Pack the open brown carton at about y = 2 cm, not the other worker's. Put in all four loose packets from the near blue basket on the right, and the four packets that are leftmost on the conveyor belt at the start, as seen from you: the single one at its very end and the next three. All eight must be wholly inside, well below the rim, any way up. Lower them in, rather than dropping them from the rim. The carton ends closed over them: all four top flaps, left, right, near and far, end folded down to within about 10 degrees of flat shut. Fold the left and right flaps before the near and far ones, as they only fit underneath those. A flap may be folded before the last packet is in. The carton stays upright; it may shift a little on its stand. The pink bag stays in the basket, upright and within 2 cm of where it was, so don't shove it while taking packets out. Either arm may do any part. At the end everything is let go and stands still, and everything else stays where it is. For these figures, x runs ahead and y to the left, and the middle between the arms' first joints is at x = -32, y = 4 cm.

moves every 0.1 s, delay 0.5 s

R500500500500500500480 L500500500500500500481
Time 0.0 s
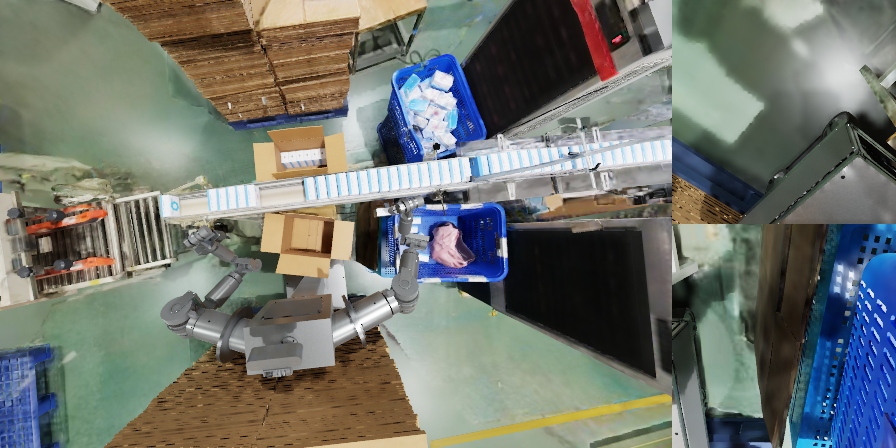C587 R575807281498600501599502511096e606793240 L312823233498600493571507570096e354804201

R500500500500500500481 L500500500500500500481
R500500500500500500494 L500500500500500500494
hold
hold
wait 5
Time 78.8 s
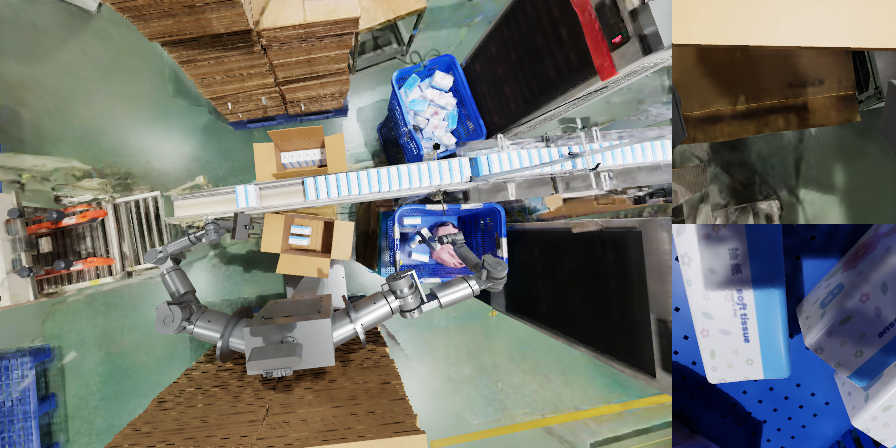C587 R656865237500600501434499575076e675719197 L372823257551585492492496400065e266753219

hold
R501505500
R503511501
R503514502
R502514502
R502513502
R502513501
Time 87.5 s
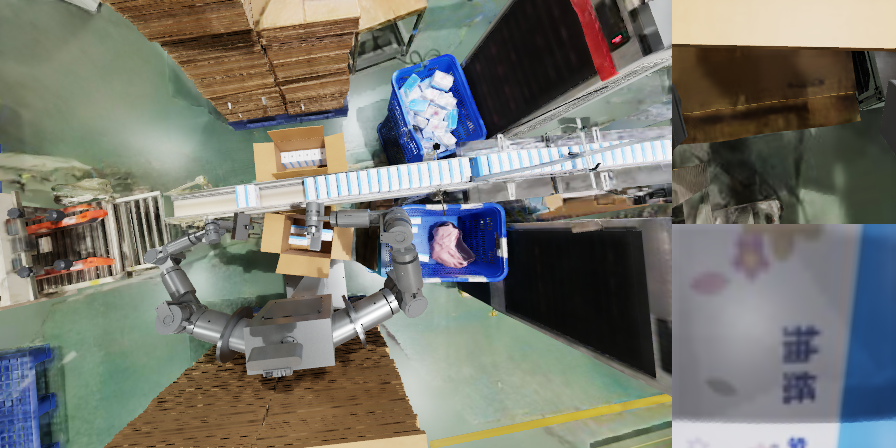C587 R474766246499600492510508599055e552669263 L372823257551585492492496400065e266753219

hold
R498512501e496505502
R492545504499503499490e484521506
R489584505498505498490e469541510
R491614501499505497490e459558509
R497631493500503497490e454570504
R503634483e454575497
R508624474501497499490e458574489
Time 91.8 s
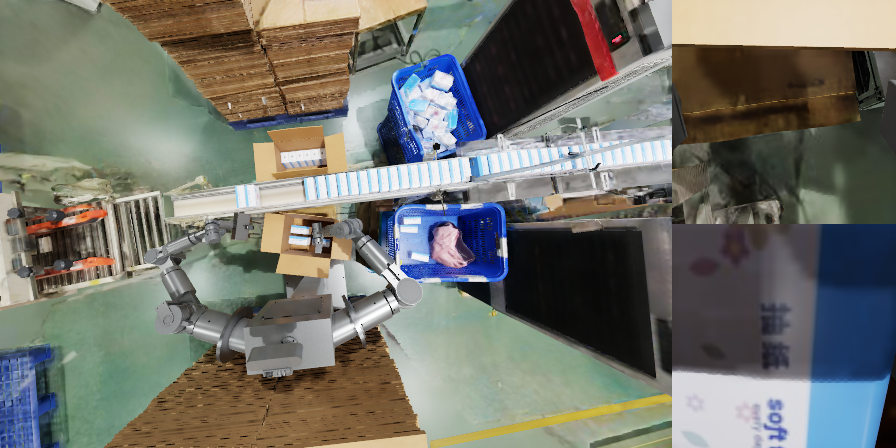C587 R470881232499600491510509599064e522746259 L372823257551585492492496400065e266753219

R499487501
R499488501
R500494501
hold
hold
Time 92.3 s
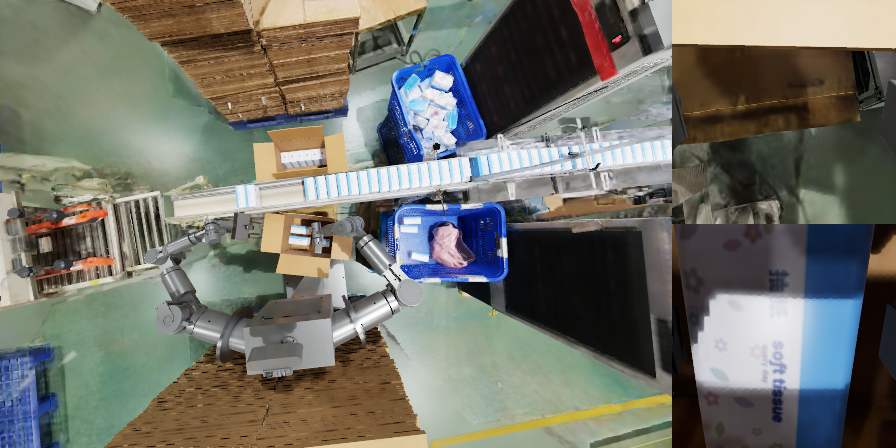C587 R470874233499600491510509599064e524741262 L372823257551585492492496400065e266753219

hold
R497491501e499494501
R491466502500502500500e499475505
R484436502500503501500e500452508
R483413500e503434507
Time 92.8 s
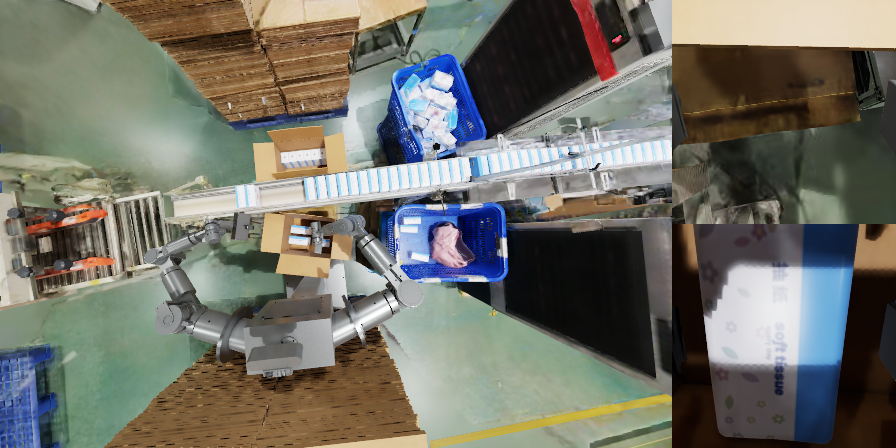C587 R470871233499600491510509599064e524735263 L372823257551585492492496400065e266753219

R489400495502501501500e506423503
R497396489503500501500e509418496
R505402485504498500500e511421490
R513418486506498499500e512431485
R515440488506498499500e511447485
R511465493504498500500e507468490
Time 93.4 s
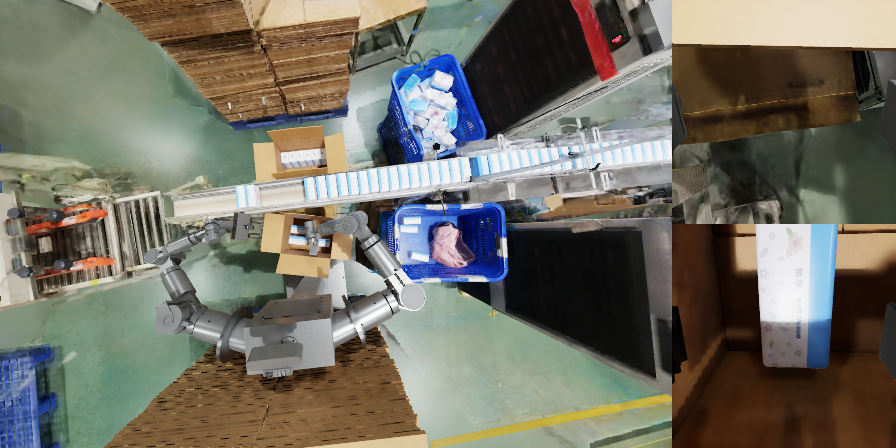C587 R465834231498600492514508599064e526712264 L372823257551585492492496400065e266753219

R503487498e503488496
R500498500
hold
hold
hold
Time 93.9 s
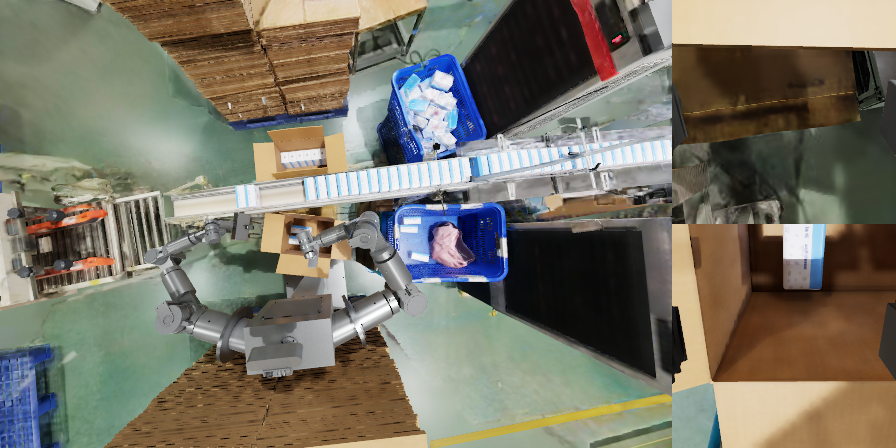C587 R471796224500600500510500599064e530681260 L372823257551585492492496400065e266753219

R502500502e500499500
R507500508501499498500e503496500
R513499516502498497500e507493500
R519499524503498497500e512488500
R527498531504497496500e516483499
R534495537505497495500e520480499
R540493542505497494500e523477498
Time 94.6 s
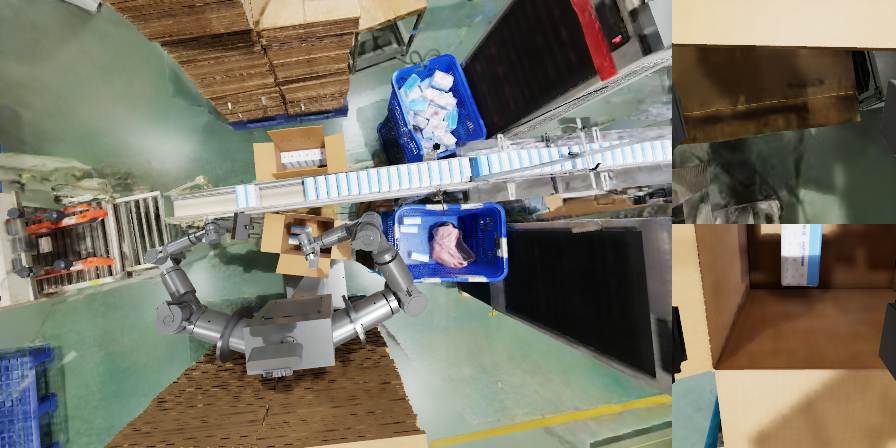C587 R472795226501600501510499600064e533677259 L372823257551585492492496400065e266753219

R546490546504497493500e527474495
R552487547504497493500e530472493
R558483547504497493500e534470491
R564480545503498493500e536470488
R568477542502499493500e538470485
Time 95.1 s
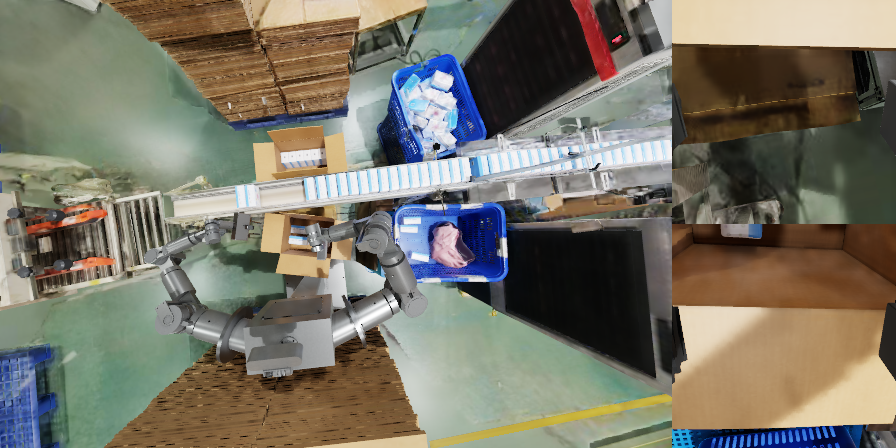C587 R491793246511599509502491600064e543666258 L372823257551585492492496400065e266753219

R572475538501500493500e541470482
R576474532500500494500e543471479
R577472525500501496500e546472475
R578473517499502497500e546475472
R577475509497502498500e547478469
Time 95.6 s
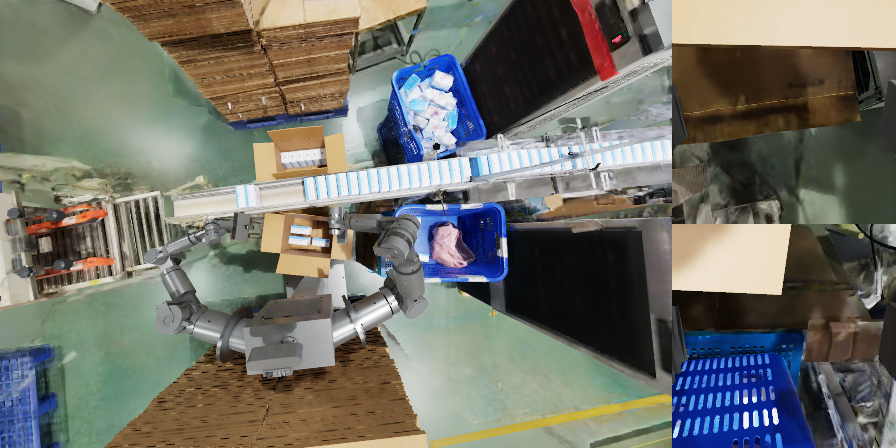C587 R522784268523596514496486599064e560652252 L372823257551585492492496400065e266753219

R575477501496502500500e547481467
R572481494496502502500e547484464
R567484488496503504500e547488463
R562489482496503506500e546492462
R556494478496502507500e544496461
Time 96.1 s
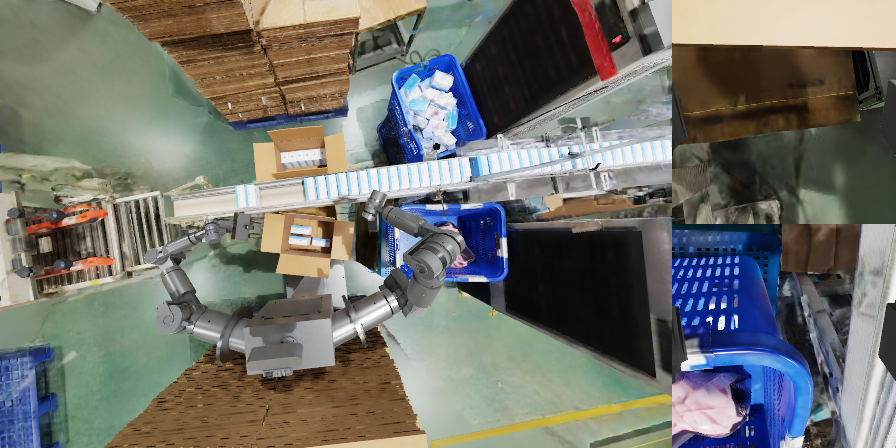C587 R565770279530595511496490599064e584638238 L372823257551585492492496400065e266753219

R550498474497502508500e542500462
R543502472497501509500e540503462
R536505471497500510500e538506464
R530508472499501511500e535508465
R524510473499501511500e532510467
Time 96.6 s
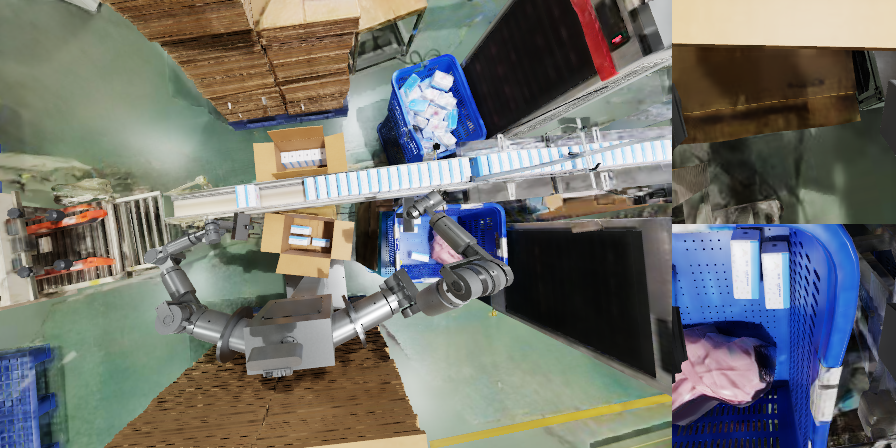C587 R601762271522597502500498600064e609633218 L372823257551585492492496400065e266753219

R519512473499500511500e529512470
R514513476500499511500e526513472
R510512479501499510500e523513475
R506511481501500508500e519512478
R504511483501500507500e516511482
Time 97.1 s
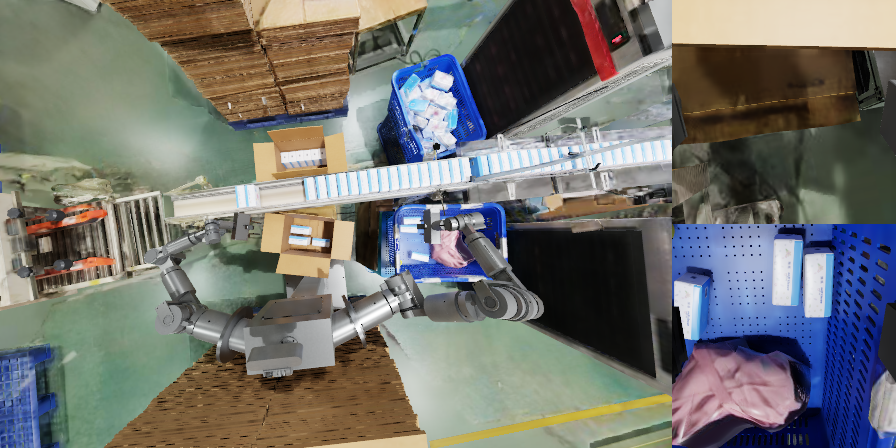C587 R620766253501600497500503600064e630636198 L372823257551585492492496400065e266753219

R502509487501499507500e514510485
R501507490501499506500e511509489
R501506493501499504500e507506492
R501503496e504504496
Re502501499
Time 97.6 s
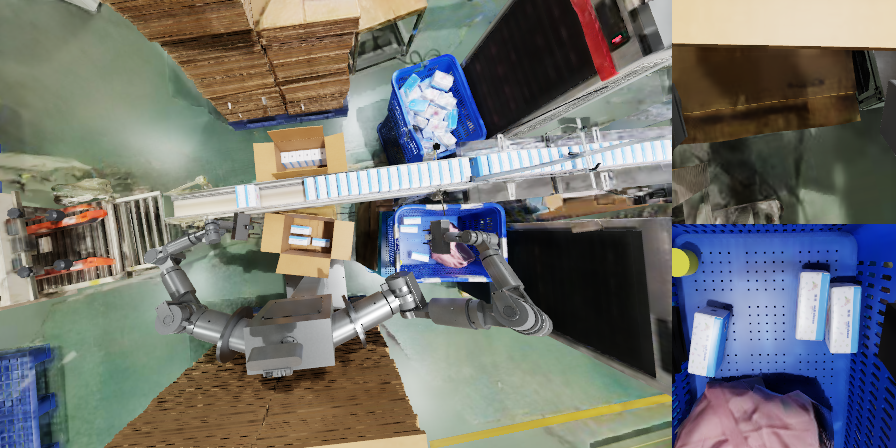C587 R624772243485599499498501600064e640642187 L372823257551585492492496400065e266753219

hold
hold
hold
hold
R502505501e502502504
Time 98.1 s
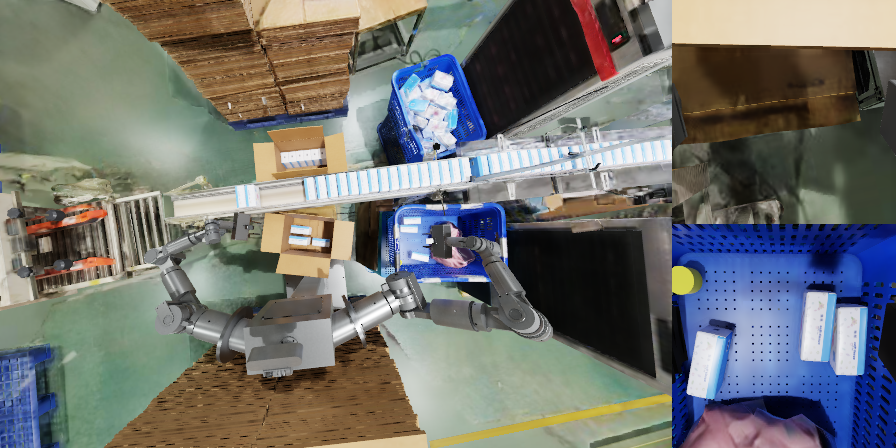C587 R625775240479598500497500600064e645646183 L372823257551585492492496400065e266753219

R510517504499502498500e509509512
R520533506498504497500e518519522
R527549507498504496500e524529530
R533563503497505495500e528539535
R535574496496506495500e530549535
R535583486496506495500e530557532
R532587475497506495500e528562525
R528588464496506495500e525565517
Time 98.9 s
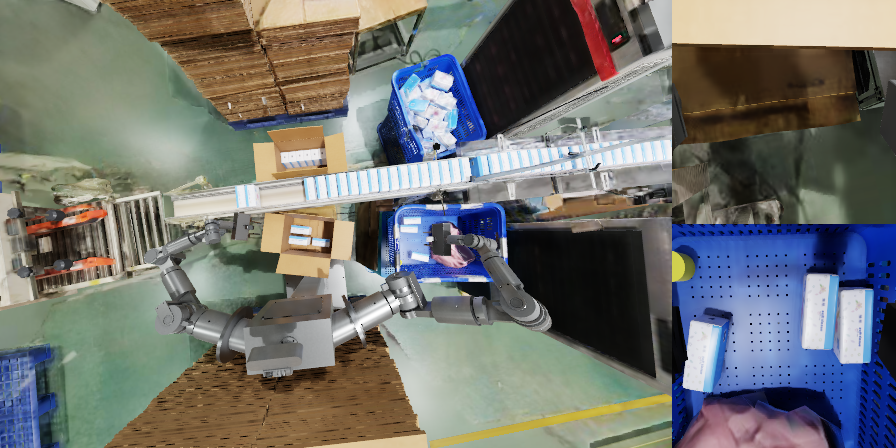C587 R633789243484599499501501600064e652655191 L372823257551585492492496400065e266753219

R523584455496505497500e522566509
R516575448497505498500e517561500
R512565445497504498500e513554494
R507551449497503499500e509545491
R503536459497503500500e506533491
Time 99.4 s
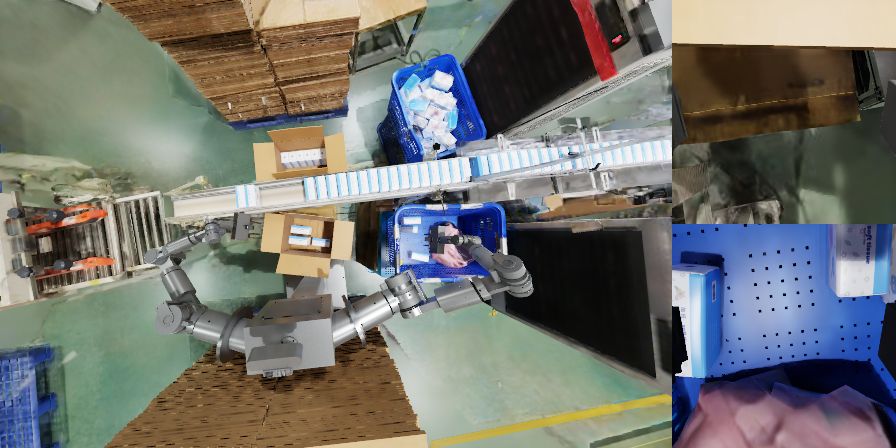C587 R653834234495600495513506599064e666683205 L372823257551585492492496400065e266753219

R501520475e503519494
R500507491e501507498
R500502498
R500501500
hold
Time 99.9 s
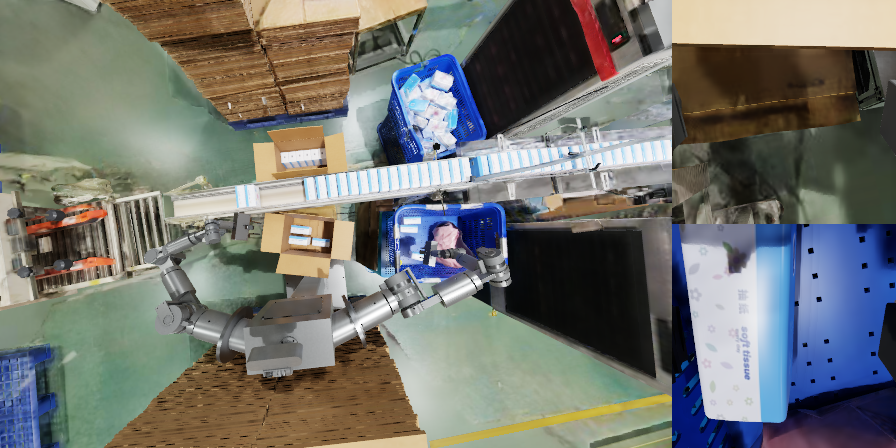C587 R659865209497600490520510597064e673709204 L372823257551585492492496400065e266753219

hold
R501505500500500499532
R502511501500500499532
R502514501500500500508
R502514501
R501513501
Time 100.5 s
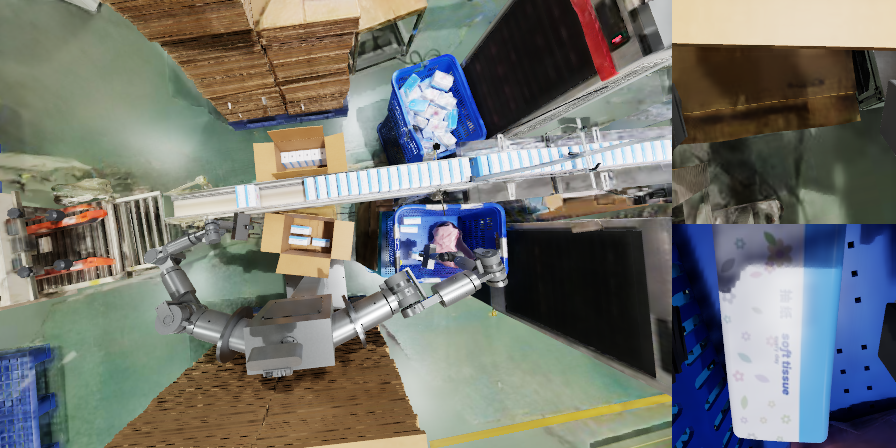C587 R659867206497599490520511597064e674714203 L372823257551585492492496400065e266753219

R501509501
R500510500
R500513500
R499514500
R499514500
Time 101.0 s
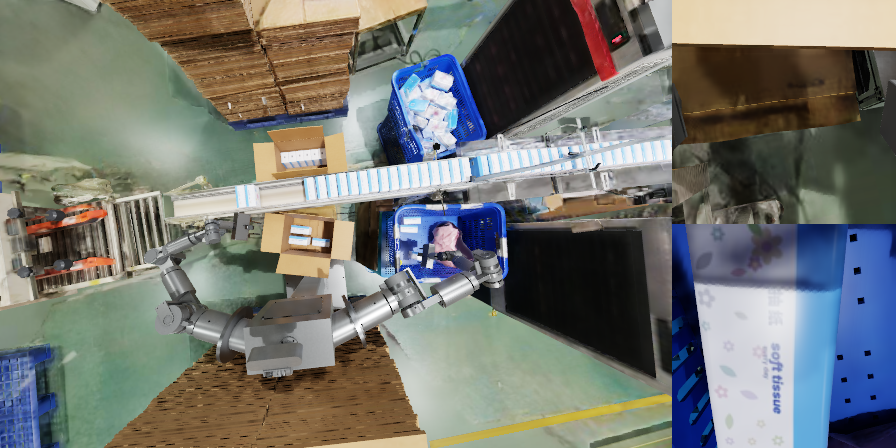C587 R661874207498599490520510597096e675720200 L372823257551585492492496400065e266753219

R499513501
R499513501
R499514500
R499511500
R499504500500500501460
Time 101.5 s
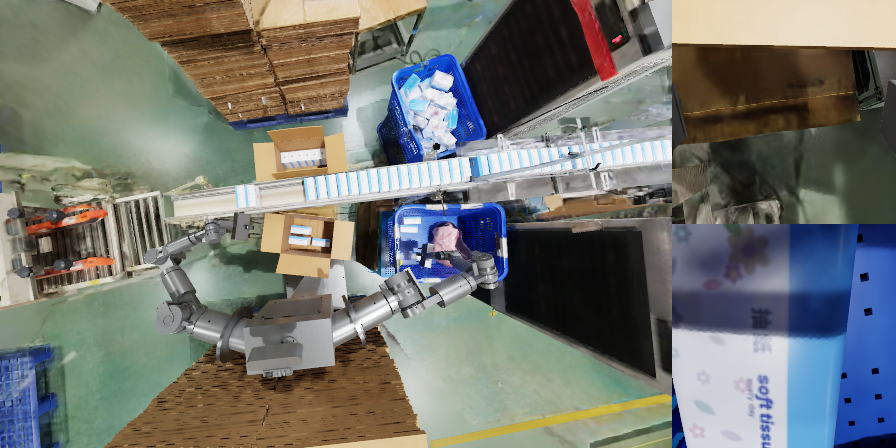C587 R661881207498599490520510597095e675727197 L372823257551585492492496400065e266753219

R499500500500500501460
R500500500500500500476
R500499500500500500487
R500499500500500500487
R501499500500500500488
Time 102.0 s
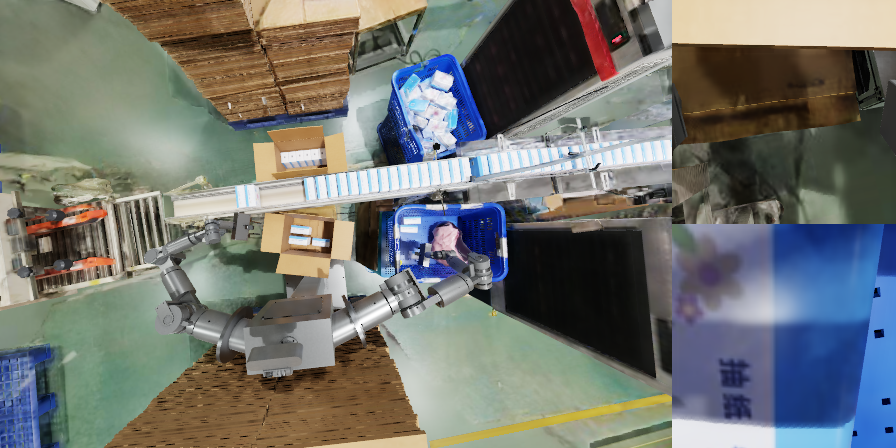C587 R661886207497599490520511597065e675733195 L372823257551585492492496400065e266753219

hold
hold
R499493501
R497488503
R498487504500500499491
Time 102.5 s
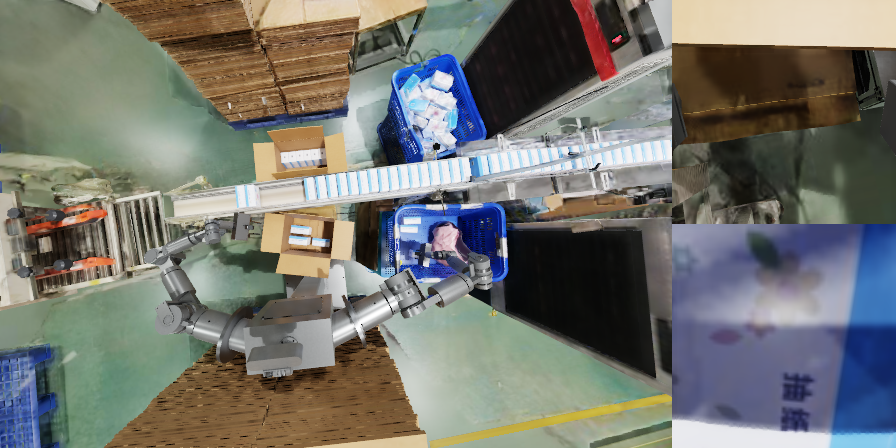C587 R661886207497599490521511597059e675732195 L372823257551585492492496400065e266753219

R498487504500500500491
R497487504500500500491
R498487504
R498487505
R498489503
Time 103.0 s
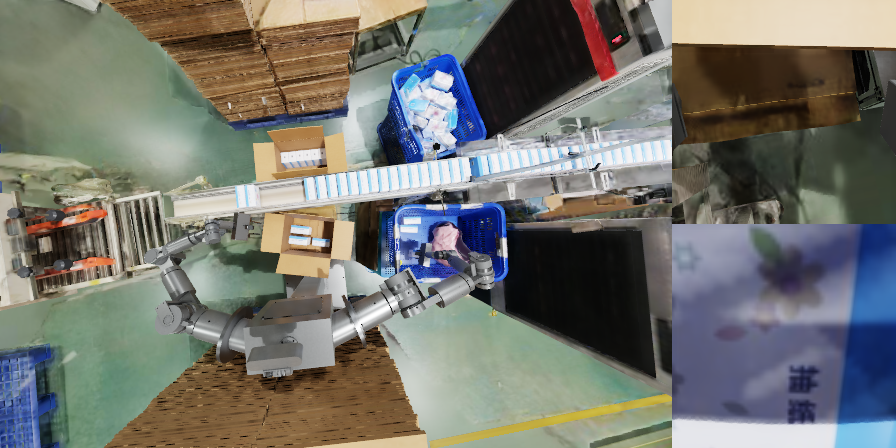C587 R660882208498599490521511597056e675729196 L372823257551585492492496400065e266753219

R499494501
R500499501
hold
hold
hold
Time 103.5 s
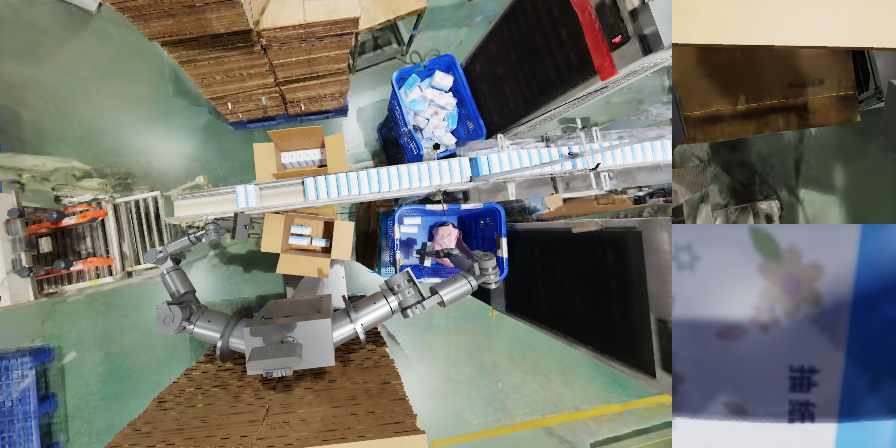C587 R659875210498599490521511597056e675723199 L372823257551585492492496400065e266753219

hold
R499494507501501500490e500494502
R495478527502502501490e499482507
R490458550504504502490e497466511
R484437566506506502490e494450512
R478419570506506503490e490438508
R473405565507506504490e486430499
R468397552507505504490e481426489
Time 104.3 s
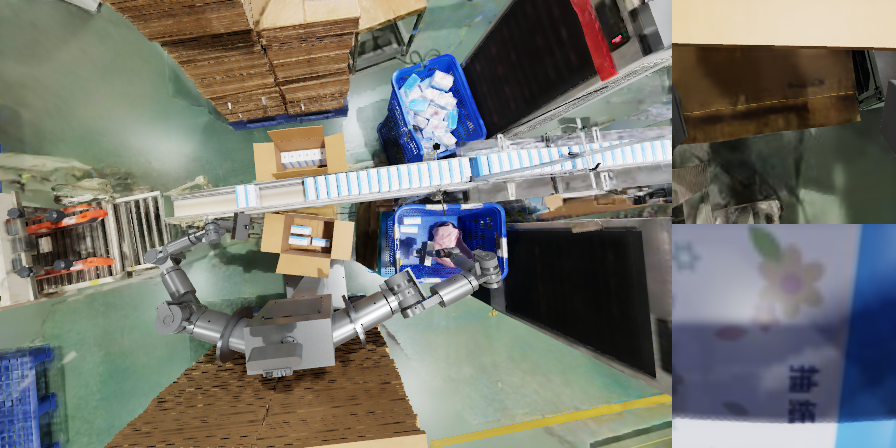C587 R657871215497600491522510597056e674715200 L372823257551585492492496400065e266753219

R465397535505505504490e476428479
R464403518504504503490e473434471
R466415504503503502490e472443466
R472431495502503502490e474455466
R479451492501502501490e479469472
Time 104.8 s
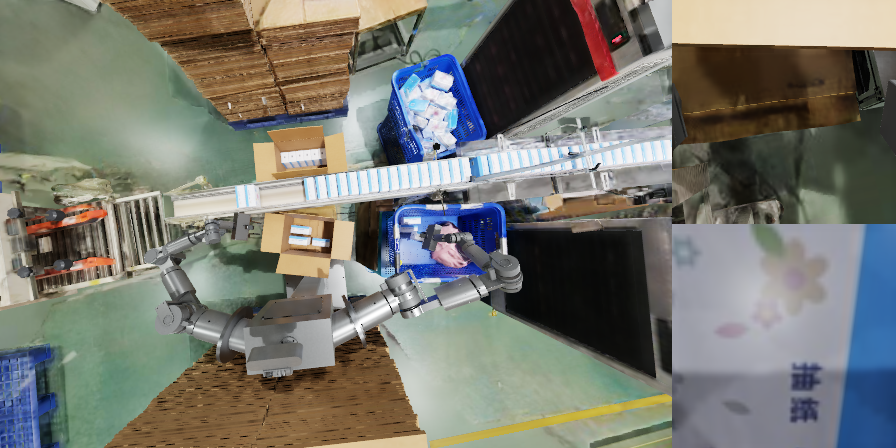C587 R643825248489599502533502594055e668686201 L372823257551585492492496400065e266753219

R488473494501501500490e488483483
R496490499e495494493
R500498500
hold
hold
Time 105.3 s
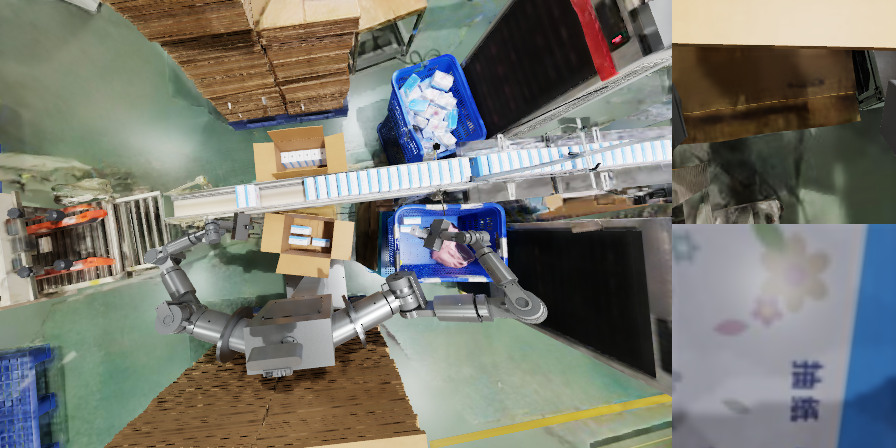C587 R625784249484599506539500592055e656658187 L372823257551585492492496400065e266753219

hold
R500499501e499499501
R500495505500500498490e496496505
R499490510500500495490e491491510
R498485515500500493490e486486515
R495481519500499491490e481482520
R490478523500498490490e475479526
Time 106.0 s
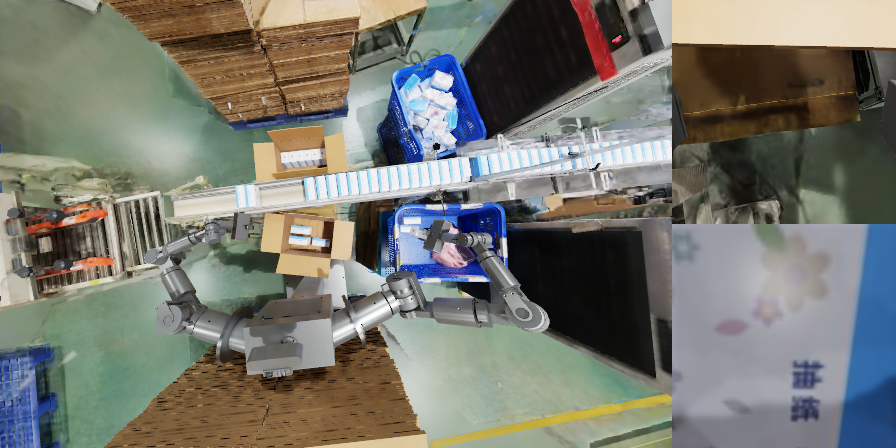C587 R624781249485599507539499592055e652653186 L372823257551585492492496400065e266753219

R485477527500497489490e470478531
R478477531501497487490e465479535
R468477534502496487490e460480539
R458480534503495488490e455483542
R447485533504495488490e450487545
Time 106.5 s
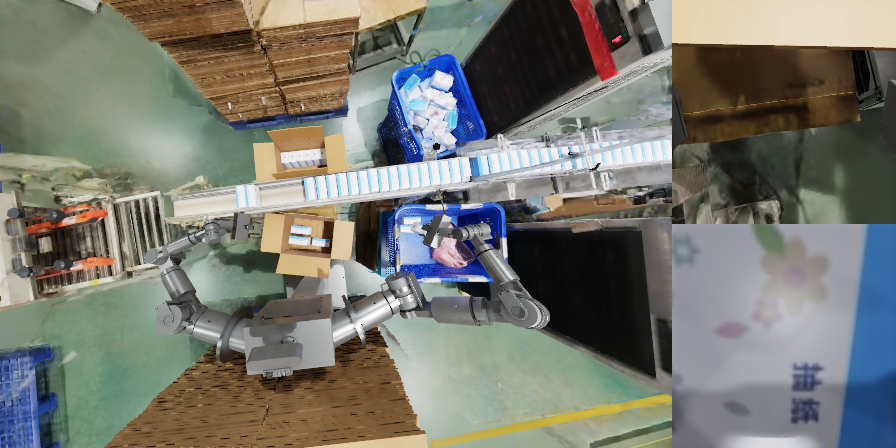C587 R622772258499600507538494592055e643647194 L372823257551585492492496400065e266753219

R436490531504494489490e445492548
R425497525504492491490e441498548
R415504518504492494490e439504548
R408510509504492496490e437511546
R403517498503491498490e436518544
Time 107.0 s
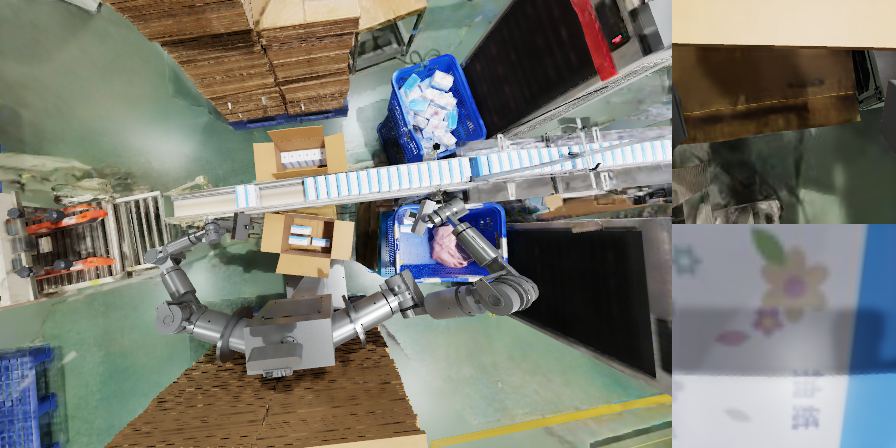C587 R603760276522597513529481594055e621638215 L372823257551585492492496400065e266753219

R399522486502492501490e436524540
R400524474501493504490e438528535
R403525463499494506490e440532529
R408524454498495507490e443535525
R416522448496496508490e447536519
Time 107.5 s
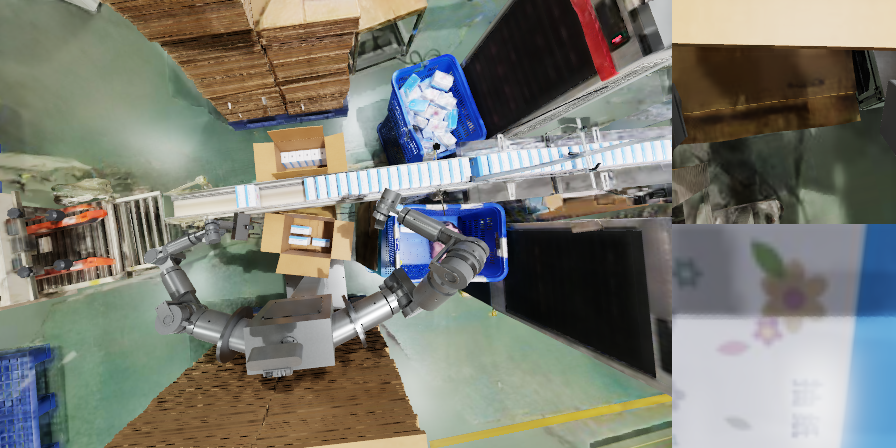C587 R555763285530592524512471595055e589642240 L372823257551585492492496400065e266753219

R424518445495497508490e452535514
R434514444495499508490e457534510
R445510447494500508490e464531507
R455506453494500507490e470527504
R465503461495500505490e476522502
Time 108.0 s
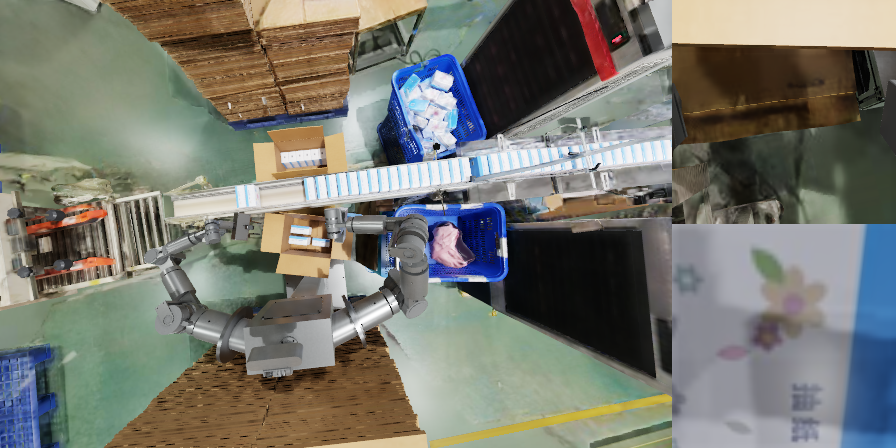C587 R504775264516595525507473596055e558658256 L372823257551585492492496400065e266753219

R477502471496500503490e483516500
R487501483497500502490e491509500
R495501494e497503500
hold
hold
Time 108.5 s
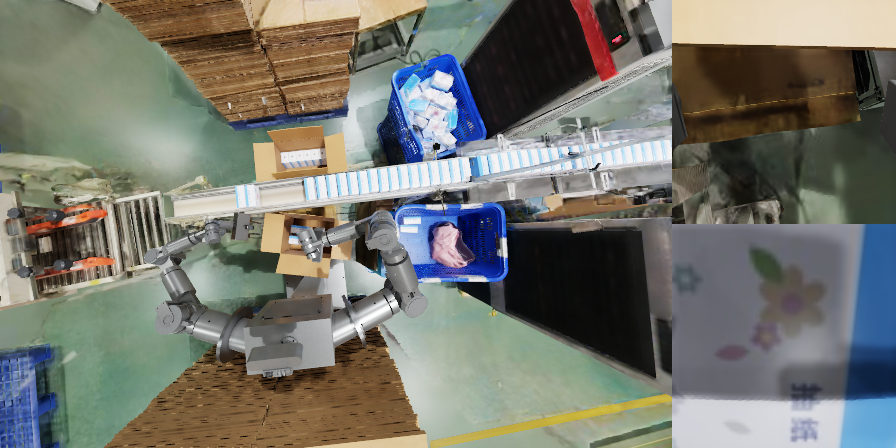C587 R474780237503599516510484598055e539673260 L372823257551585492492496400065e266753219

hold
hold
R499508501499501500490e497504501
R496529505498503499490e491516503
R493557510496505498490e482532506
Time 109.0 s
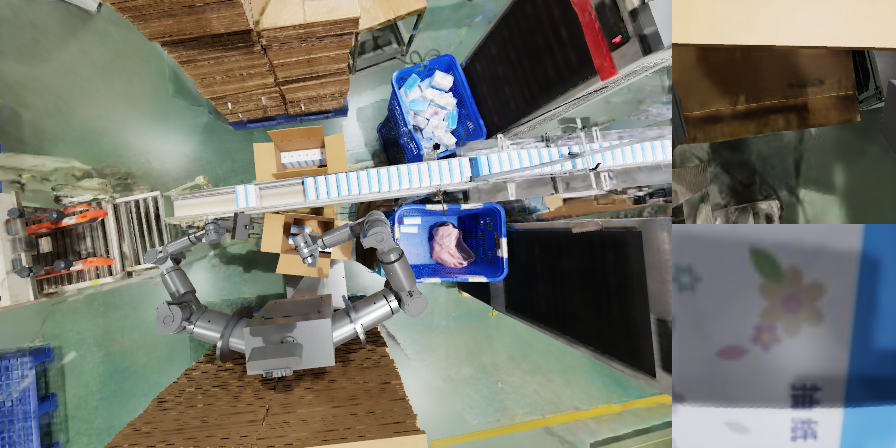C587 R472780234501599514510485598055e534678261 L372823257551585492492496400065e266753219

R493582514495505497490e476546506
R497599517497505497490e472556504
R502608518499503498490e471562500
R506609517501500498490e472564494
R507602514502498499490e474563489
R505589511503495501490e478557486
R503572507504494502490e483548485
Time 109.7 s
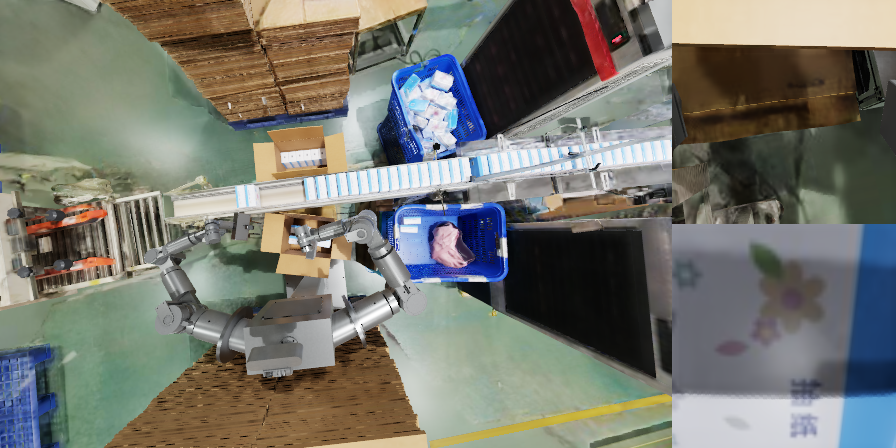C587 R468815241505600508518491598055e526695262 L372823257551585492492496400065e266753219

R501552503503494502490e487536486
R500529500501496501490e492521491
R501510499e497508496
hold
hold
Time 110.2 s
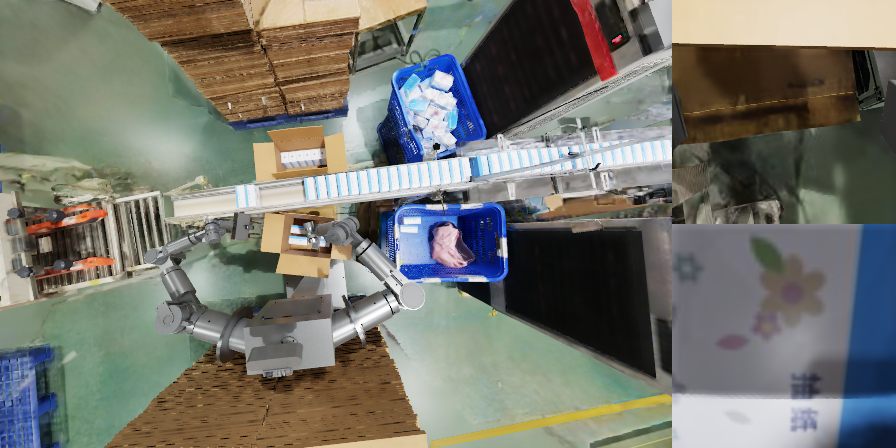C587 R470867250503599513514486598055e514724258 L372823257551585492492496400065e266753219

hold
hold
R500506500
R500512501
R501514501
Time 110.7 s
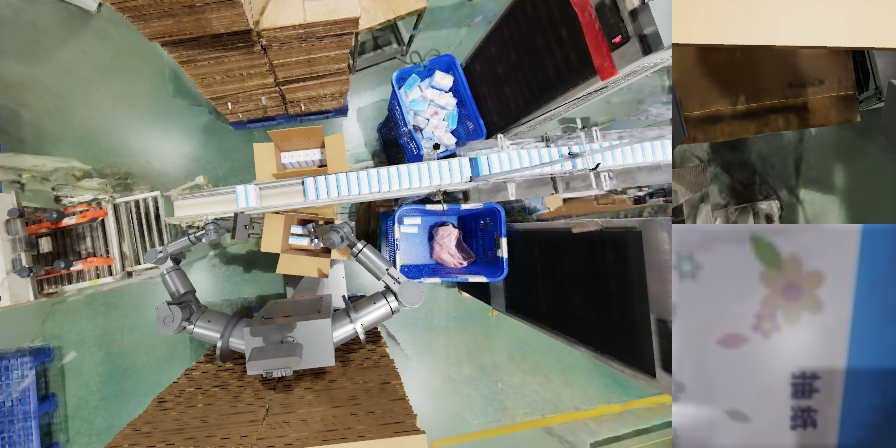C587 R470874250501599514511486598055e511733255 L372823257551585492492496400065e266753219

R501514500e510521503
R501513500e512522504
R500508499
R500502500500500500514
R500500500500500500509
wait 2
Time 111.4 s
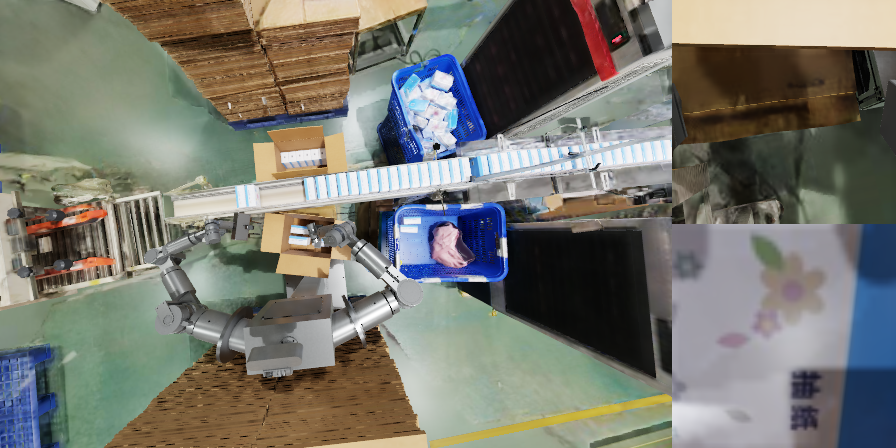C587 R470881250501599514510485598055e513739255 L372823257551585492492496400065e266753219

hold
hold
hold
R500494499
R500488498
